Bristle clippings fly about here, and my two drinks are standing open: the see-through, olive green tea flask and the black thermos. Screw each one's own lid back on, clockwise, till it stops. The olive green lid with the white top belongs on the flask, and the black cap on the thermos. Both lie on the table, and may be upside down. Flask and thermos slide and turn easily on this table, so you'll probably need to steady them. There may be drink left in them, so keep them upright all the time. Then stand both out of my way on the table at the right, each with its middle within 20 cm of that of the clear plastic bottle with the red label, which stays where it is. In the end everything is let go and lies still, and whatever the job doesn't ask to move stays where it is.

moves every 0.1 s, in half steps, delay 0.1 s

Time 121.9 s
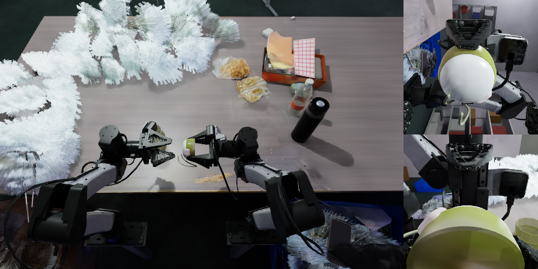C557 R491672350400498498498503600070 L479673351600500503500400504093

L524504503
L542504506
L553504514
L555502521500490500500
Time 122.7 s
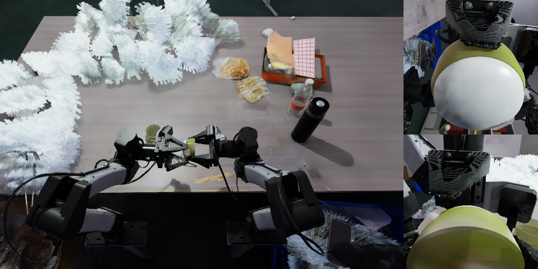C557 R491672350400498498498502600070 L492675346600501496501400506093

L511496529504486500500
L505496526504488500500
L503492522506490498500
L503492520506492498500
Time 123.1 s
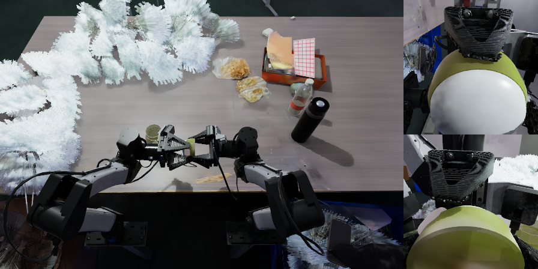C557 R491672350400498498498502600070 L493675348600501499501400506093

L503492520506492498500
L503492518504494498460
L501492512504496498460
L502496506504498500460
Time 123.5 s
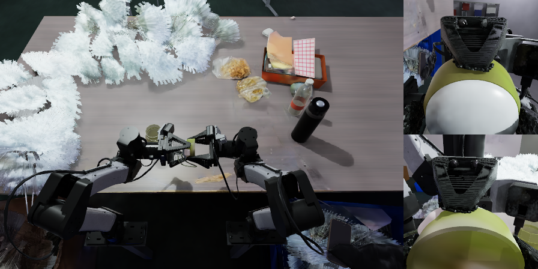C557 R491673350400498498498503600070 L494675349600501501501400505072

L500500504500498500460
L500500504500498500460
L500500504500498500460
L500500504
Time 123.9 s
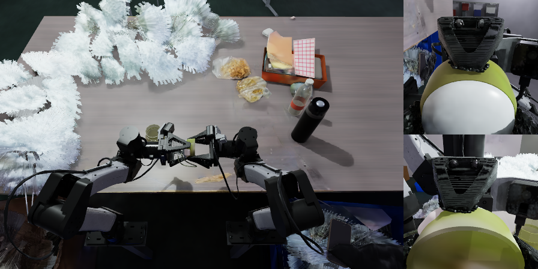C557 R491673350400498498498503600070 L494674350600500501500400504070

L500500504
R500498500502500500525 L500500504
R500498500502500500525
R500498500502500500522
L500498496
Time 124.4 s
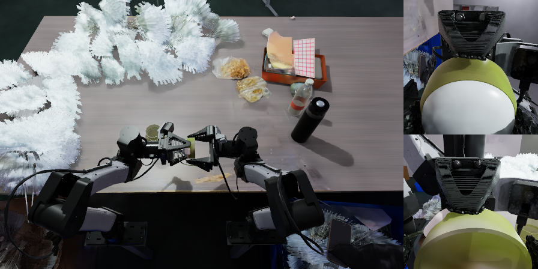C557 R491673350400498498498503600093 L494675351600501503500400505070

L500498492
L500498492
L500498492
L498498494
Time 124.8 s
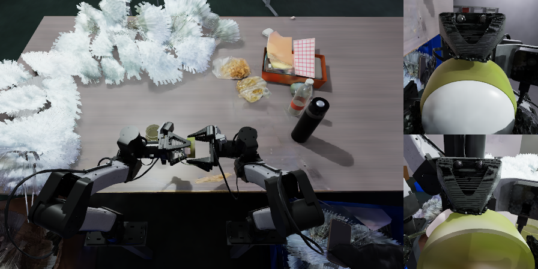C557 R491673350400498498498503600093 L494675351600501504500400505070

R504498500 L500498494
R508498500 L500498494
R520498499 L492498496
R528498497 L486498495
R528498497 L468496503500500500490
R522498491 L452494508498498502490
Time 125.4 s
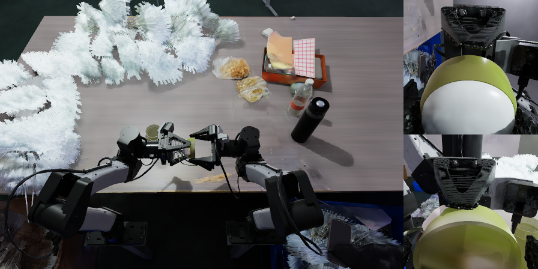C557 R493673351400498499499501600093 L494675351600501503500400505070

R513500487 L454482540486488503490
R509502488 L469472563474482505490
R507502488494498500500 L490464596458472508490
R506504490494500500500 L496470622441460513490
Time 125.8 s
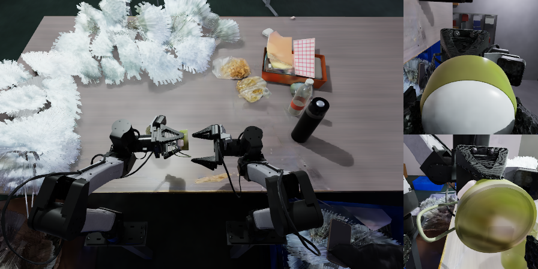C557 R494672351400498498498499600093 L488669358600501509500400506070

R506504492494500500500 L493492642425448521490
R506506492492500500500 L485516649413438526490
R504506492492500500500 L470546639404430532490
R502506494494500500500 L456566624402428538490
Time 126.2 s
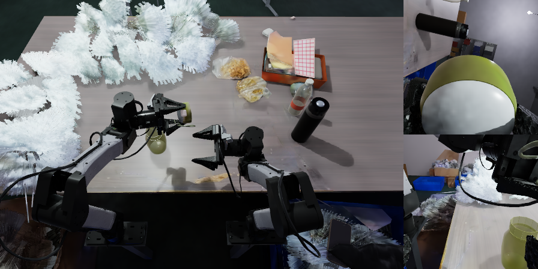C557 R495672351400498498498500600093 L489658378595511528503404527070

R496506502494502500500 L439586597402428544490
R491508512494506500500 L426598575404428548490
R472524537488522497500 L410606542405430554490
R453538564480538497500 L397606517407432560490
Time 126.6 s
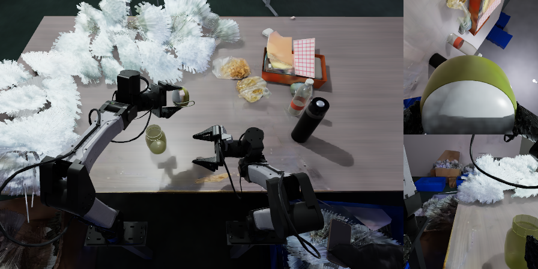C557 R495672350400498499499502600093 L483661395578540547504420560070

R432566587470554493500 L382596487411434564490
R425588605467568486500 L372588460413438568490
R427602603469576481500 L361574428414442574490
R432604595477580477500 L352560407416444576490
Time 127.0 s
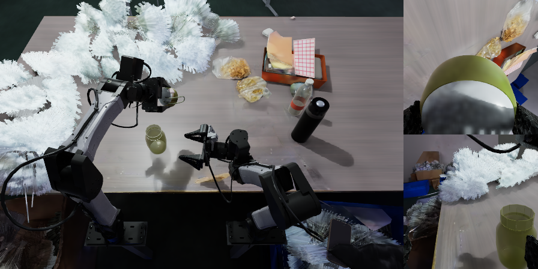C557 R484680357401502517517515597093 L471665398549573548502444583070

R440600577487580473500 L365560396421454572490
R449596562495580472500 L381562388425464569490
R460580548505580474500 L420584402431478555490
R466566538511580474500 L450596418438488543490
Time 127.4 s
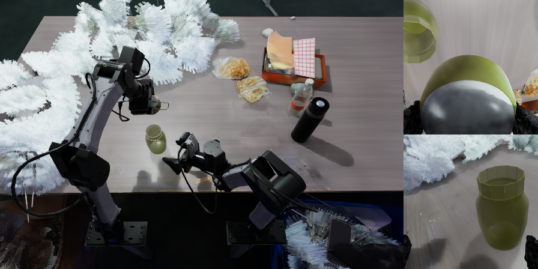C557 R472698361412520544547519586093 L456668390518593532498468595070

R476544535519582481500 L475592435448494532490
R483524531527584487500 L487584443455496524490
R495516528528588495500 L482566451463494518490
R503512520530592501500 L478550457469494517490
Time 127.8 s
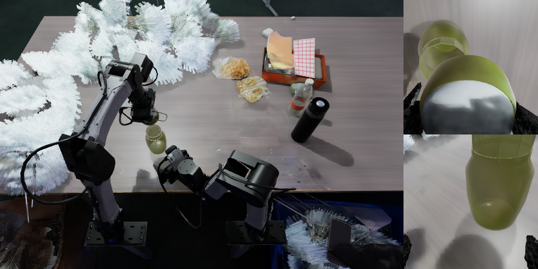C557 R465710360433529569573505569093 L455677386508598517501482598070

R505502522530582507500 L476538459475492515490
R503496524528570511500 L476534459475492515490
R500488534523550513500 L476534459475492515490
R492486536520530511500 L476530461477494513490
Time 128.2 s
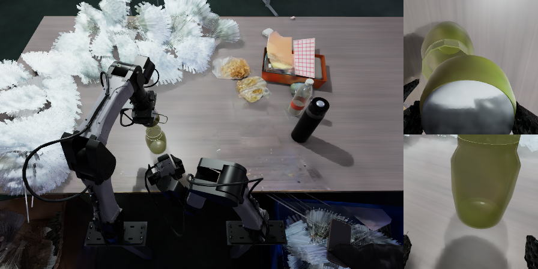C557 R462714361459520589590497543093 L455678385506599515501485599070

R495490524514518509500 L480528465479494511490
R497494514510510504500 L485520471484496509490
R500498506508508500500 L491510482490498506490
R498502506506506496500 L494504490494500504490
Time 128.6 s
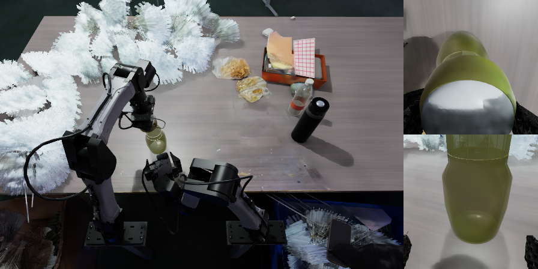C557 R461712364464513592593501536093 L452681381501600508499492600070

R500506506504506494500 L498502494
R498508504504506494500
R500508504504506494500
R500504502502504496500
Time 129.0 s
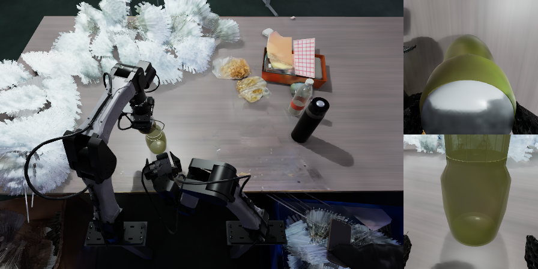C557 R461712365466512593594500535093 L452682380500600505499495600070

hold
hold
hold
hold
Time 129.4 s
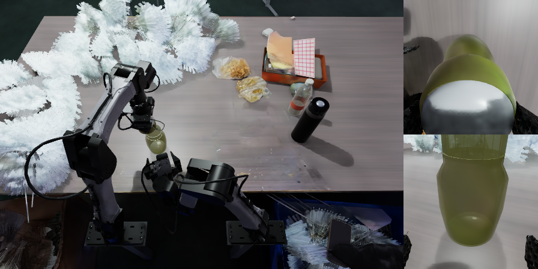C557 R461712365468512594594499533093 L452682380500600505499495600070

hold
R496500510502500502500
R491502522
R484506535506500502500
R482510547506498502500
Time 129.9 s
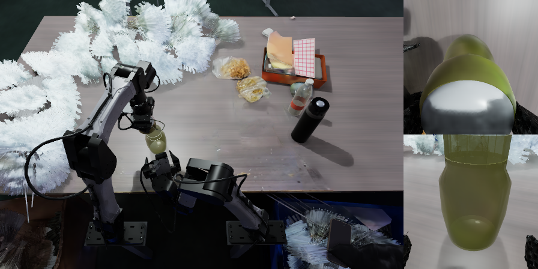C557 R460712366468510594595499532093 L452682380500600505499495600070

R479512555508496502500
R477510555508494502500
R478508551510492502500
R478508547510492502500
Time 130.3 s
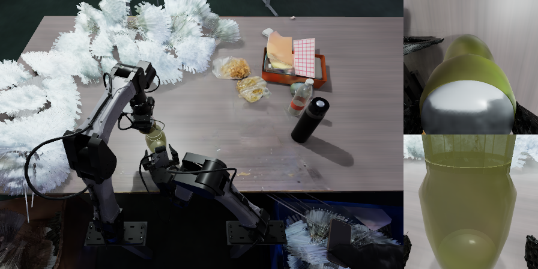C557 R458714376471506596596499529093 L452682380500600505499495600070

R482508537508492502500
R483506529508492502500
R487502517506492500500
R488502509504490500500
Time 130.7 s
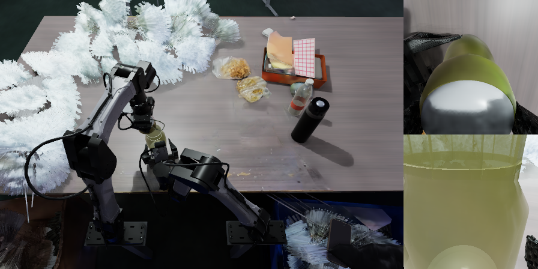C557 R457715383472502596596499528093 L452682380500600505499495600070

R490502502502492500500
R490504500500492500500
R490506500500492500500
R490506500500492500500
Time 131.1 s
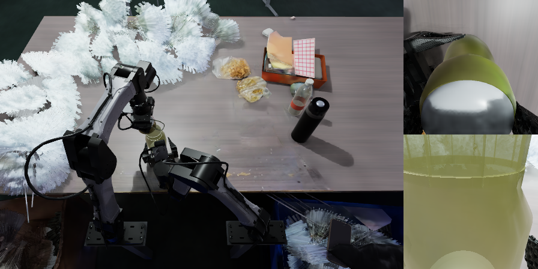C557 R457714384471501596596499529093 L452682380500600505499495600070

R492506500500494500500 L512504505
R496504500 L522508509498502500490
L528520511496504500490
L525524515494504502490
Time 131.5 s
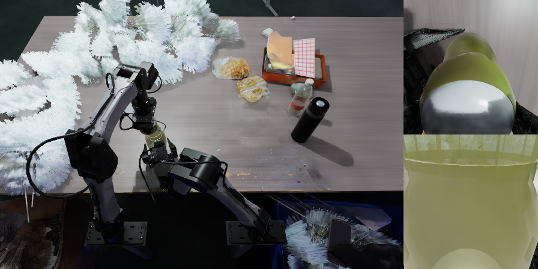C557 R456715383469501595595499531093 L454684380499600503501497600070

R500500500500500500460 L517518515496500500490
R502500500500500500460 L509510514498498500490
R500500500500500500460 L506500510
R502500500500500500460 L504492510
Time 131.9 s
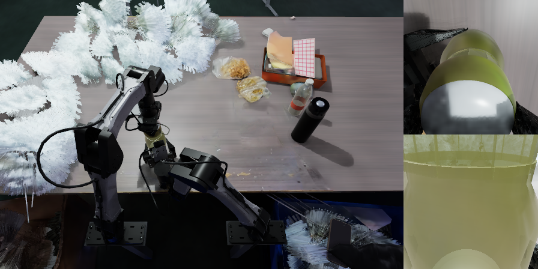C557 R456715383468501595595499532083 L456689381497600497503503600070

R502500500500502500460 L504488510504496498490
L504488510504496498490
L504486510504496498490
L504486508504496498490
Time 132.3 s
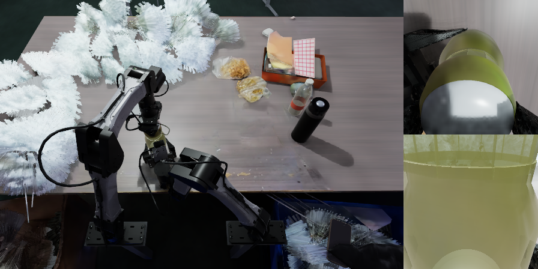C557 R456715383468501595595499532083 L456690381497600497503503600070

L502490504
hold
L500504498
L500508498
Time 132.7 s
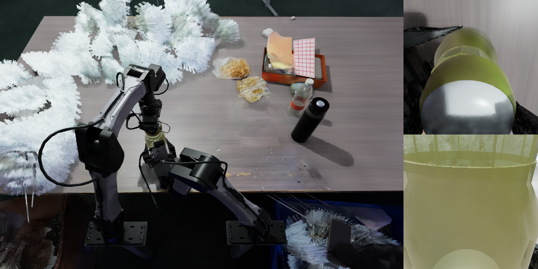C557 R456715383468501595595499532083 L456689382498600499501501600070

L500516498
L500524498
L498534496
L500534498
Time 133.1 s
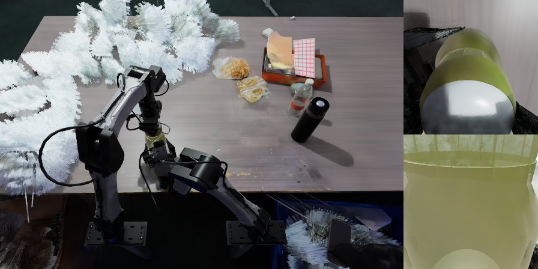C557 R456715383468501595595499532083 L456691381497600497501503600070

L500532504506502498490
L500528504506502496490
L500526504506502496490
L500530504
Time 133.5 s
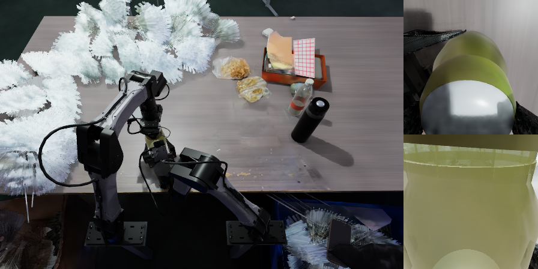C557 R456715383468501595595499532083 L456695381497600498501502600070

L498526504
L498514502
L498512502
L498512502
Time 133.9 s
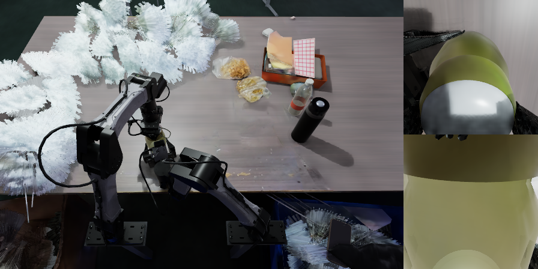C557 R456715384468501595595500532083 L456697381498600498501502600070

L498512502
L498512502
L500512500
L502512500
L502512500
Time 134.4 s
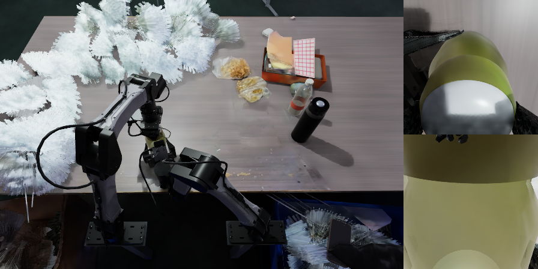C557 R456715384468501595595500532083 L456697381498600500501500600070

L502512500
L500512500
L500512500
L500512500
L502520504498502500505
L500526506
L500526506
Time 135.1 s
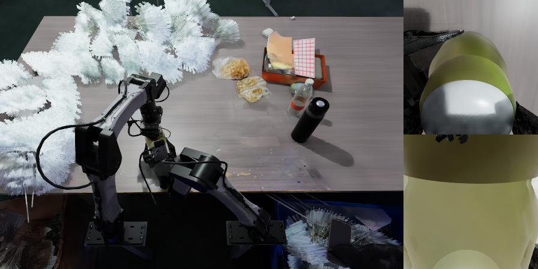C557 R456715384468501595595499532083 L456697381498600500501500600070

L500526506
L500526504
L500526504
L500526502
L500526502
L500526502496534500500
L500526504496568500500
L500526504496594500500
L500526504496610500500
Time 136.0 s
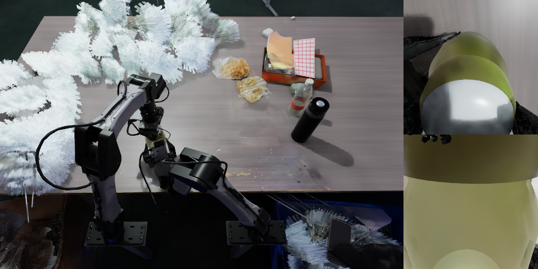C557 R456715384468501595595499532083 L456697381498600500517500599070

L502526506496616500500
L502526506498620500500
L502526508498622500500
L502526508498622500500
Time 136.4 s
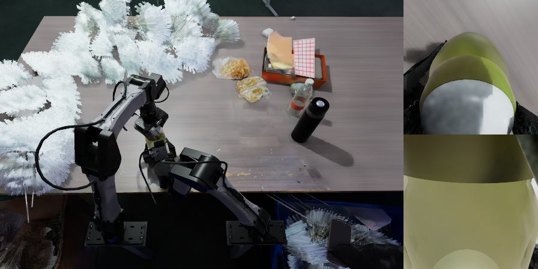C557 R456715384469501595595499531083 L455697381498600501564501577070

L502526510498622500500
L502526510498622500500
L503526512498624500500
L503526512498626500500
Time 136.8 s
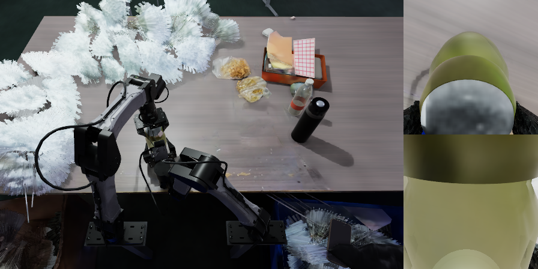C557 R456715384469501595595499531083 L455697382499600501595501532070

L503526512498594500500
L503526512498564500500
L504526510498538500500
L504526510498526500500
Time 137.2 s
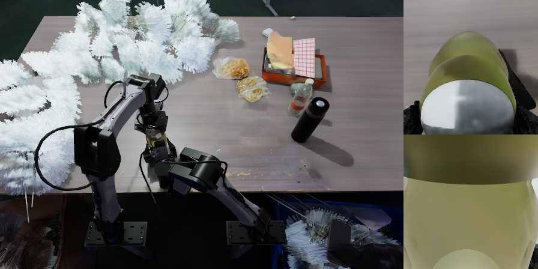C557 R457715384470501595595499530083 L455697382500600501600500494070

L504526510498518500500
L504526510498514500500
L504526510498512500500
L501526512498512500500
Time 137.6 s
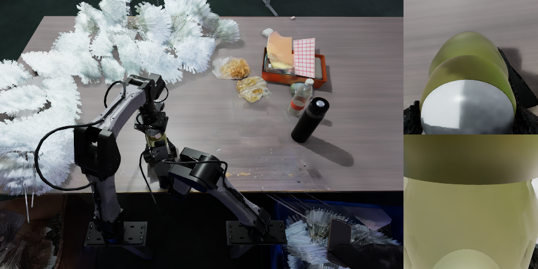C557 R457715384470501595595499530083 L455697382500600501599500489070

L504524510498510500500
L504524510498510500500
L504524510498510502500
L504524510498510502500
L504524510498510502500
L501520512498542500500
L501516512498576500500
L501516512498608500500
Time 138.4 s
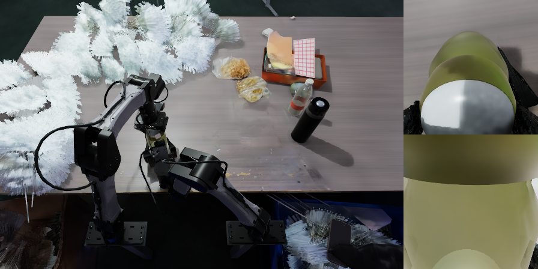C557 R457715384471501596596499529083 L455697382501600501599499488070

R496500498 L502516510500638502500
R492502498498494502490 L500518510500624504500
R492502496498494504490 L500518508500600506500
R492502496498494502490 L500516506500572506500
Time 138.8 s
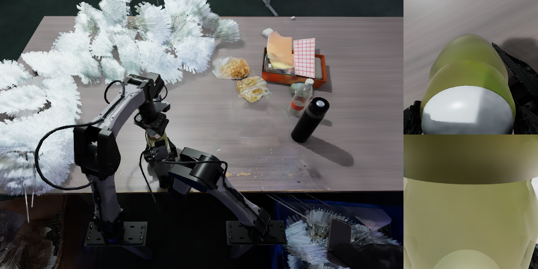C557 R457715384472501596596497528083 L456697384503600502589498455070

R494502498 L498516502498550506500
R494502498 L498514502498540506500
R494500496 L498514502498536506500
R496500496 L498514502498534506500
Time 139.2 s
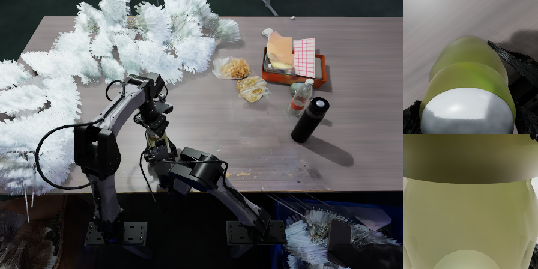C557 R457715385471501596596498529083 L456697384503600502583498445070

R496502496 L498514502498534506500
R496502496 L498514502498532506500
R496502496 L498514502498532506500
R496500496 L498514502498532506500
R496500496 L498514502498532506500
R496500496 L498514502498532506500
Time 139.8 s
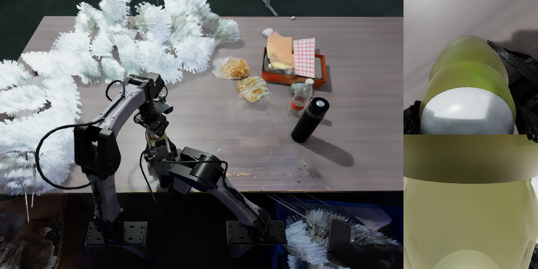C557 R457715385471501596596498529083 L456697384503600502583498444070

R496502496 L498514502498532504500
R496502496 L498514502498562506500
R496500496 L498516502498592506500
R496502496 L498516502498590506500
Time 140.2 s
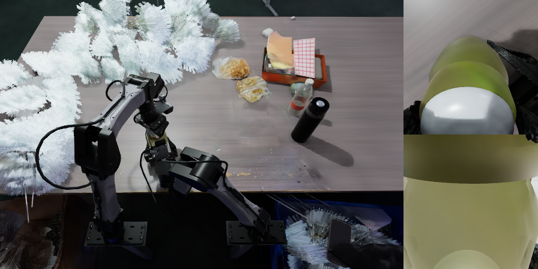C557 R457715385471501596596498529083 L456697384503600501581498441070

R496502496 L500516502498578504500
R496502496 L502516502498562504505
R496502498 L504516504498552502500
R496502496 L506516504498544500500
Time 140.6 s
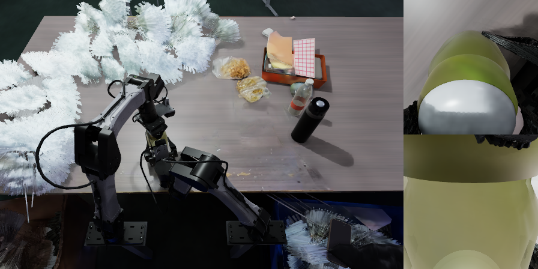C557 R457715385471501596596498529083 L455698384501600500568499427071

R496500498 L508514506500536500500
R496500498 L508514506500530500500
R496500498 L508514506500522498500
R498502498 L510514506500516498500
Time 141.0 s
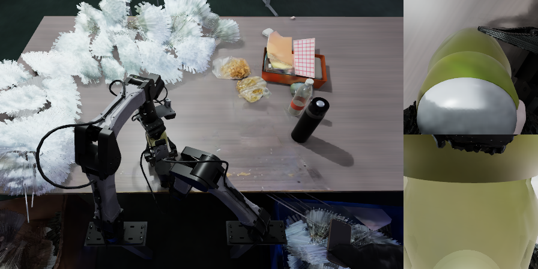C557 R457715385470501595595499530083 L455698383500600500559500419070

L510512506500508498500
L510512504
L510510504
L510510504
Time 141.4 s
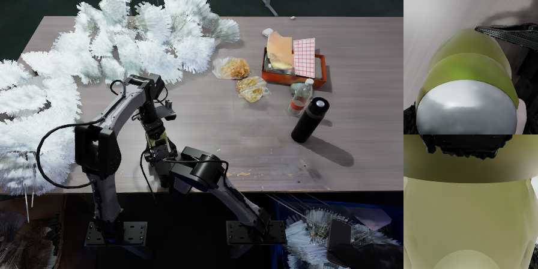C557 R457715385470501595595499530083 L455698384500600499554500416069

L510508504500500498514
L508504504500500498514
R504500500 L508496504500496498508
R525500515500514500490 L500476498502490498500
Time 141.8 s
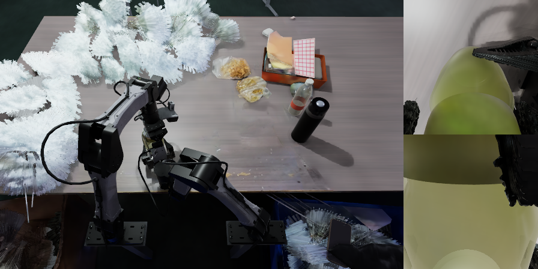C557 R453715382462501593593499538083 L456702385500600498550499413082

R537500526500520500490 L500462496504488496500
R535500524500520500490 L500456496504486496500
R533500522500518500490 L498438498504484496500
R529500517500516500490 L498420498504484496500
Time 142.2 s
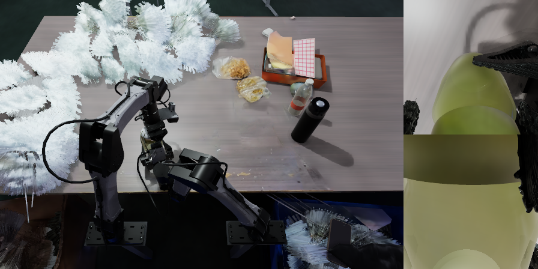C557 R452715381461501592592499539083 L457702385500600498548499412082

R527500517500516500490 L490400502508482494512
R527500515500516500490 L480388505512478495512
R523502515500514500490 L465380510520474493506
R518500511500510500490 L451376510522470491500
